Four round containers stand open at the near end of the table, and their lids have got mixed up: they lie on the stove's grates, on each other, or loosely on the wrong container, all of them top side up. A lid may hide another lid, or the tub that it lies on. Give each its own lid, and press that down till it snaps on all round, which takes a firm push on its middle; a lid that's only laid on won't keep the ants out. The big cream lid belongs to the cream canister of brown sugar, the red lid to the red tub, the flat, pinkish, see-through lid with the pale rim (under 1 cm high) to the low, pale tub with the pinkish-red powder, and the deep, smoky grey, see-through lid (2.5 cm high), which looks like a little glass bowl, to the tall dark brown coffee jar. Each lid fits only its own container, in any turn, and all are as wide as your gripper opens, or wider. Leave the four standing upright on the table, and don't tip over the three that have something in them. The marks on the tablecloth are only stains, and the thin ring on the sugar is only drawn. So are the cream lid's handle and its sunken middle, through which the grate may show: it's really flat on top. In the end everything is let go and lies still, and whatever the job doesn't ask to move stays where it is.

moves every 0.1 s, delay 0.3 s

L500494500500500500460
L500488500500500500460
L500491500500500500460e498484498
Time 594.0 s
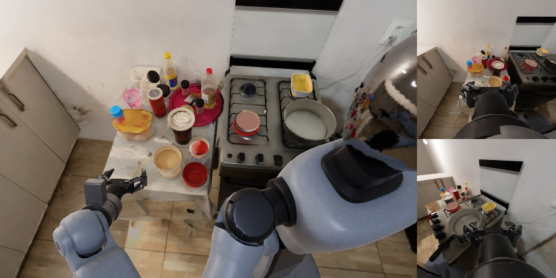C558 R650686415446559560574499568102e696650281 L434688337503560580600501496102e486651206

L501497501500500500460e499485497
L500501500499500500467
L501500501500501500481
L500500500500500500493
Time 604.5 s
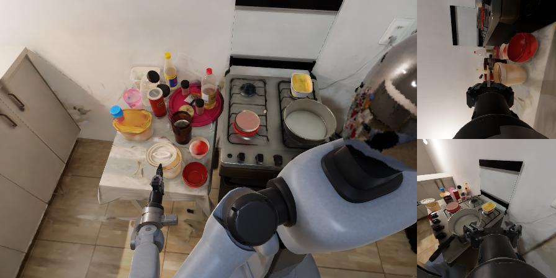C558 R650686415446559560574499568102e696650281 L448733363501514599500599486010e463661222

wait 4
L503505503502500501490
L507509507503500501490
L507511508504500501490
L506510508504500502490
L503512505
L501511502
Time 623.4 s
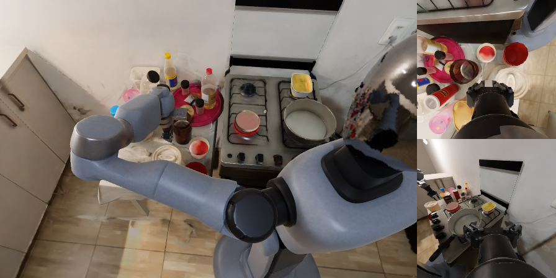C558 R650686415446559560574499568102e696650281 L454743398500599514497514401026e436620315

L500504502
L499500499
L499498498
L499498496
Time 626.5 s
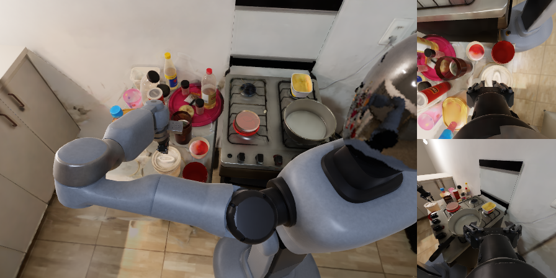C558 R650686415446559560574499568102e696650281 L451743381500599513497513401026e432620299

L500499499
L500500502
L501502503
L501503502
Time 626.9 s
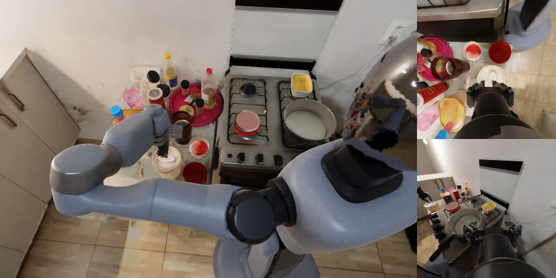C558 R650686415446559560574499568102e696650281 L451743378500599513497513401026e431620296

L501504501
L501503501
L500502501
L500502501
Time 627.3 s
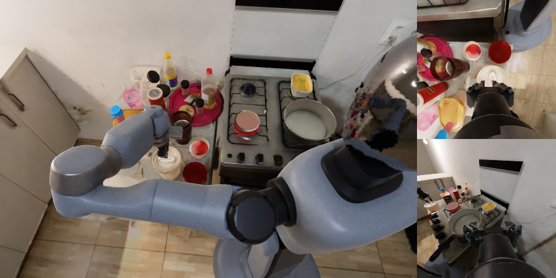C558 R650686415446559560574499568102e696650281 L451744378500599514497514401027e431620295

L500502501
L501502501
L501502501
L500502501
L500502501
L501502501
L501502501
L500502501
L500502501
L501502501
L501503499
L501504498
L501504497
L501505495
L500505495
L500505494
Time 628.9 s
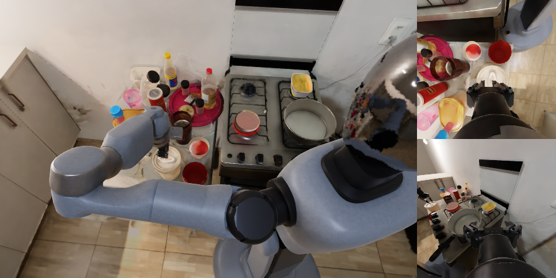C558 R650686415446559560574499568102e696650281 L451745378500599515497514401027e431621295

L500505495
L501505495
L500505495
L500505495
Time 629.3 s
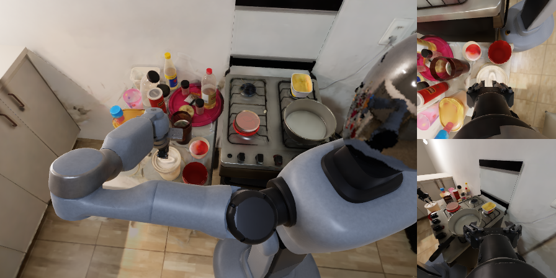C558 R650686415446559560574499568102e696650281 L451745378500599516496516401026e431621294

L500505495
L500505495
L500505495
L500505495
L500505495
L500505495
L500505495
L500505495
L500505495
L501506493
L501507492
L501507492
L501507493
L501507493
L501507492
L501507492
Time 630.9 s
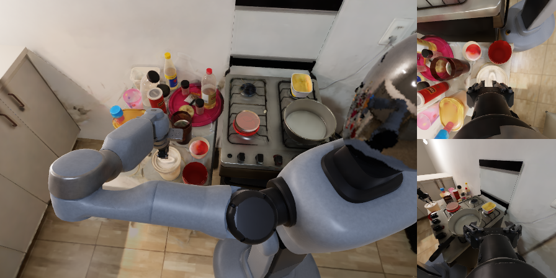C558 R650686415446559560574499568102e696650281 L451745378499599516496516401026e431620294

L501507493
L501507493
L501507492
L501507492
L501507493
L501507493
L501507492
L501507492
L505497501e501496504
L514477515499500498500e503487512
L517468522e504483513
L506477522503501500500e503489507
L501494507
L499499503
L500498505
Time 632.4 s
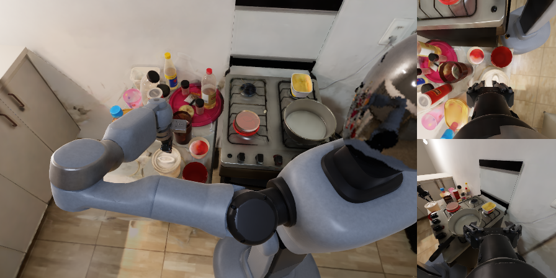C558 R650686415446559560574499568102e696650281 L456737382501599514496514401026e432617297

L500498505
L500498505
L500498504
L501498503
hold
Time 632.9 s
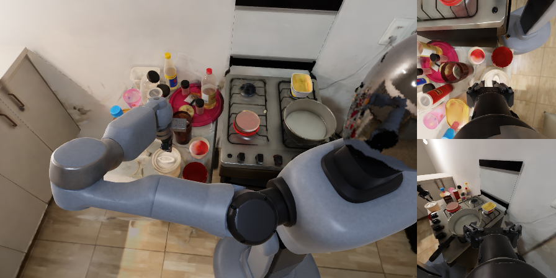C558 R650686415446559560574499568102e696650281 L456737382501599514497515401026e432617298

hold
hold
hold
L503498504e501498504
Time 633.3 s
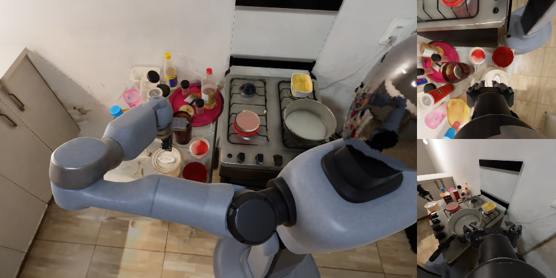C558 R650686415446559560574499568102e696650281 L456737383501599515497515401026e433616299

L513494513500499499500e504493517
L528487526499499497500e510485535
L542482537498500497500e518479550
L555478543497500497500e527476560
L569478542496500496500e536475564
L578480538496500495500e543477562
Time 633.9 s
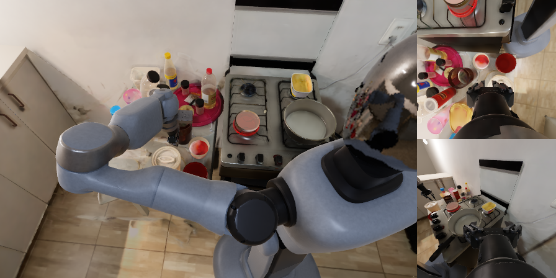C558 R650686415446559560574499568102e696650281 L468732392505599513498513401026e438611311

L583482531496500496500e548480557
L582485523495500496500e550483550
L576488515495501496500e547487540
L557492509497500498500e537492528
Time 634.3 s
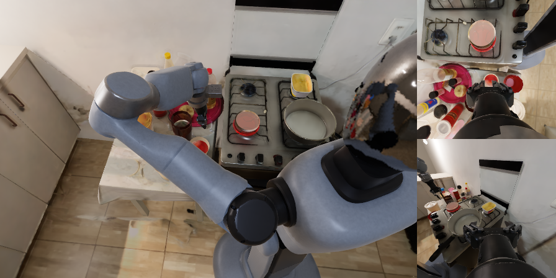C558 R650686415446559560574499568102e696650281 L502723407513599506500506400026e454602335

L534496504498500499500e522496515
L511499501e508499506
hold
L498501499
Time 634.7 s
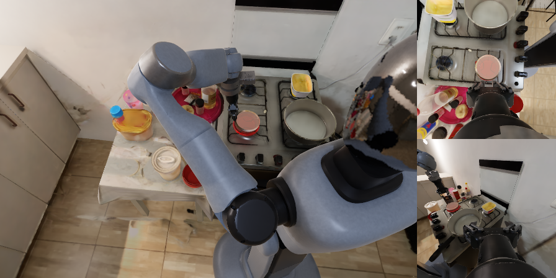C558 R650686415446559560574499568102e696650281 L528720410517598500499501400026e468597348

L498501499
L498501499
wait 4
L501503500500500500540
L502506500500500500540
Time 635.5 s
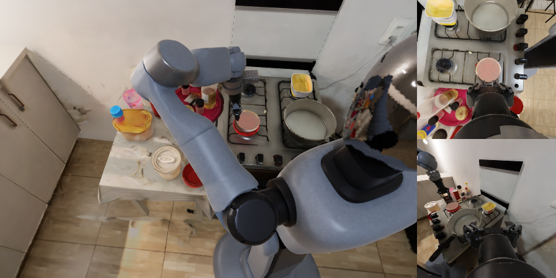C558 R650686415446559560574499568102e696650281 L527720411517599500499500400026e470597350

L503507500500500500540
L504507500500500500540
L504507500500500500533
L504506500500501500520
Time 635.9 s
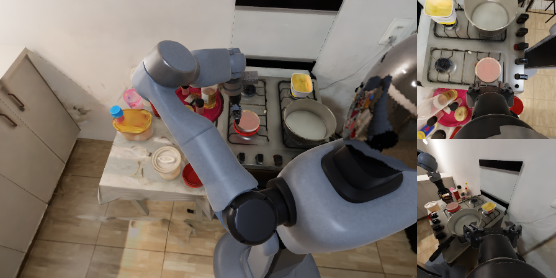C558 R650686415446559560574499568102e696650281 L528722410517598500499500400068e470598350

L504506500501501500507
L504507501
L505507499e506500505
L506506499e507500505
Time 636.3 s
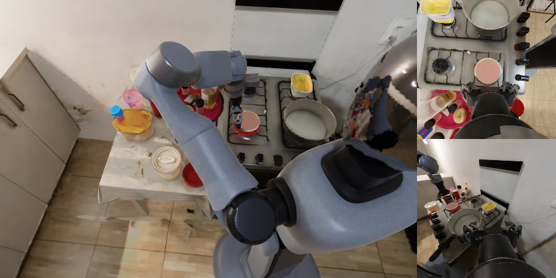C558 R650686415446559560574499568102e696650281 L529724411517598501499501400101e471600352

L504503500
L503503501
L504504500
L504504500
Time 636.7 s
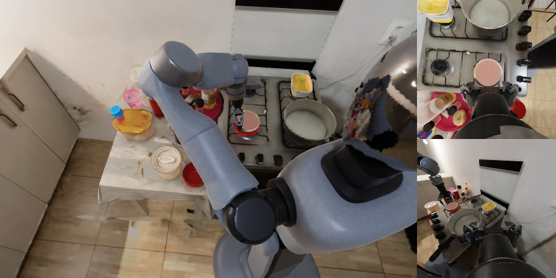C558 R650686415446559560574499568102e696650281 L530726410517599501499501400101e472600353

L503502500
L504502501
L505503501
L504503501
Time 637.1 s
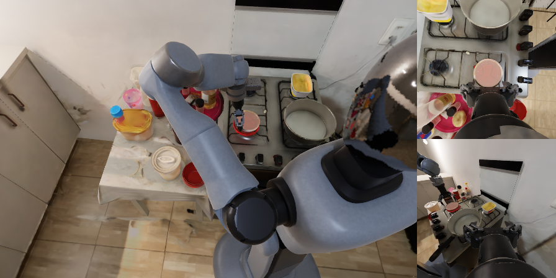C558 R650686415446559560574499568102e696650281 L531728410517599500499501400101e473601353

L503501501
L502499501
L502499500
L502499500
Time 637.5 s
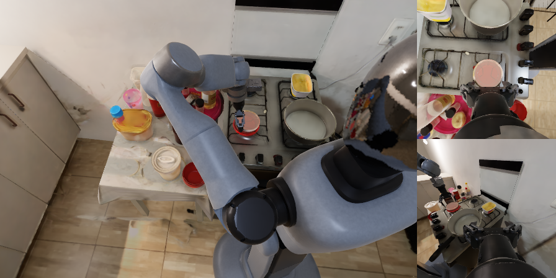C558 R650686415446559560574499568102e696650281 L532729410517599500499500400101e473602354

hold
L501500500500500500495
L501500500500500500495
L500500500500500500492
L500500500500500500492
L500500500500500500495
L500500500500500500495
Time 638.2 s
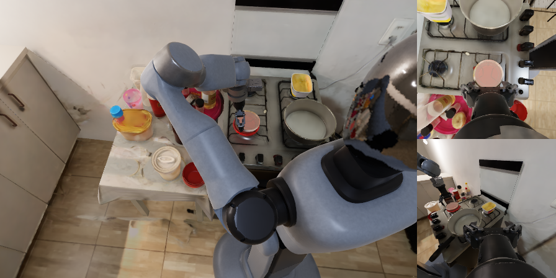C558 R650686415446559560574499568102e696650281 L532729410517599500499501400098e473602354

L500500500500500500506
hold
hold
hold
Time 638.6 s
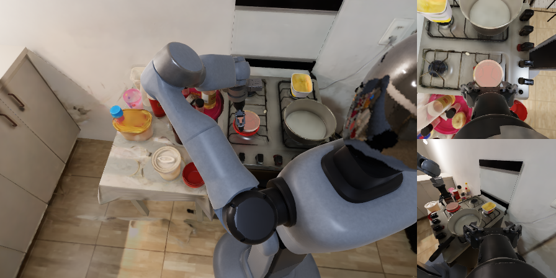C558 R650686415446559560574499568102e696650281 L532729410517599500499501400098e473602354

L500495500
L500491500
L500489500
L499489500
L499493500
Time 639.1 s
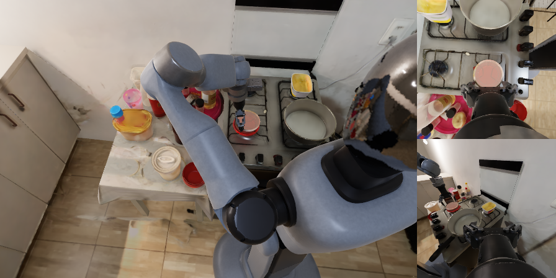C558 R650686415446559560574499568102e696650281 L532727410517599501499501400098e473601354

L500497500
hold
hold
hold
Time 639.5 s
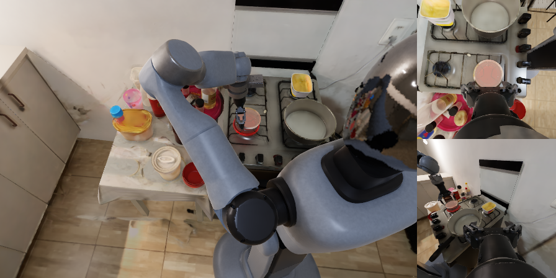C558 R650686415446559560574499568102e696650281 L532725411517599501499501400098e472599352

hold
L492500500500495499500e494499495
L471501499501482498500e479496483
L444503495502469498500e463493467
L427506484501462498500e455494455
L426509470498461499500e456497451
L439510463496467500500e465500456
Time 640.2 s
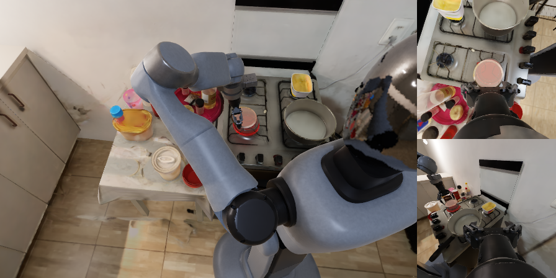C558 R650686415446559560574499568102e696650281 L517725410519598509532502405098e463598343

L464508471497480500500e479500471
L487504486499493500500e492500488
L498501496
hold
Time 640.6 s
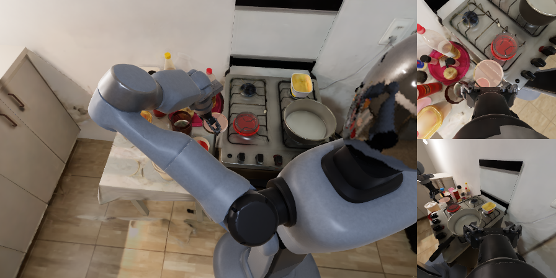C558 R650686415446559560574499568102e696650281 L496728399515598513566499425098e451597330

hold
hold
L491520501499494500500e500510507
L471563497496482502500e499532522
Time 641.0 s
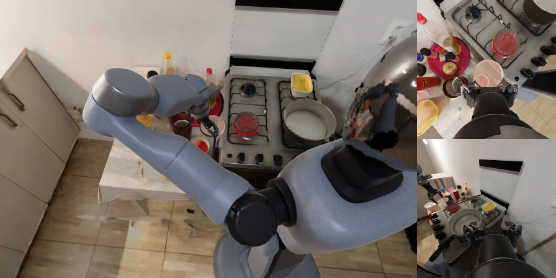C558 R650686415446559560574499568102e696650281 L496728398515598513567499425098e450600330

L450599483492474506500e500551531
L453586476492479508500e501545525
L476538488496491505500e501521511
L496506502
L500499504
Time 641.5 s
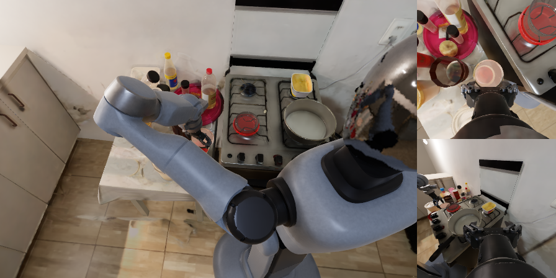C558 R650686415446559560574499568102e696650281 L481758392505600508586499448098e450610336

hold
hold
hold
hold
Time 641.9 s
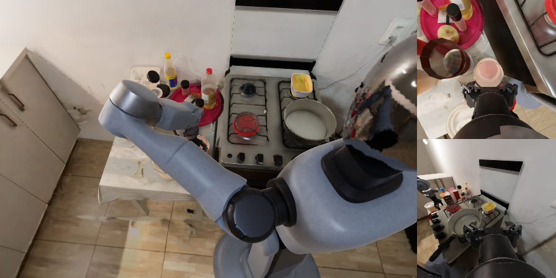C558 R650686415446559560574499568102e696650281 L480760393504600508586500449098e450614338

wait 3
L502504503
L504508507
L505510508e518497520
L504510508500500499500e522494523
L499509505
L497509503
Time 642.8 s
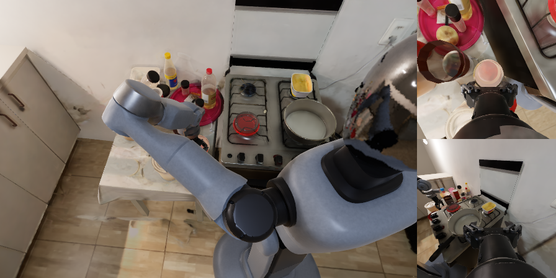C558 R650686415446559560574499568102e696650281 L482763395505600508586499450098e452615341

L499509500e514499513
L499507500e516495514
L497504500
L498504499
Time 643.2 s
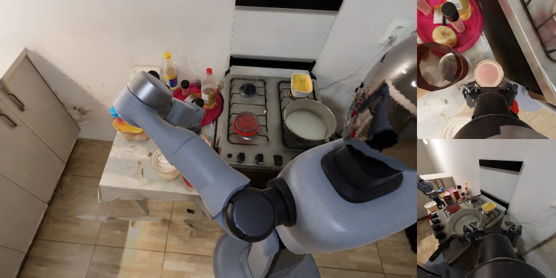C558 R650686415446559560574499568102e696650281 L483766397506600507586499449098e458614347

L498502498
L498501497e510494506
L497501495e511492507
L496501494
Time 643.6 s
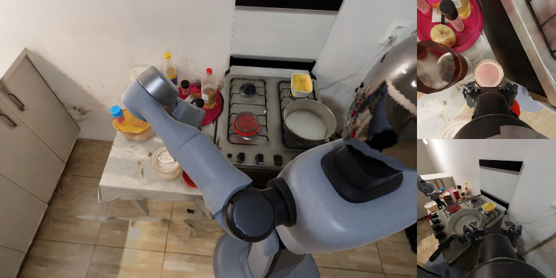C558 R650686415446559560574499568102e696650281 L482767397505600508586499449098e462613350

L497501494
L498500497
L499500498
hold
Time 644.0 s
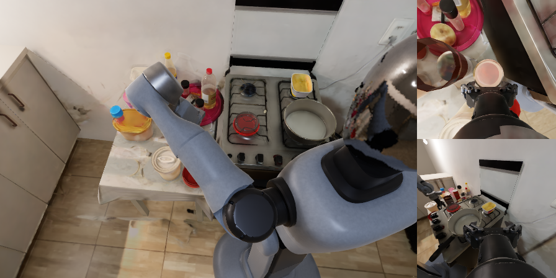C558 R650686415446559560574499568102e696650281 L481768396505600507586499449098e464612351

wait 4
L499500500500500500514
hold
L497497496
L495494492e503490499
L496490493e505487499
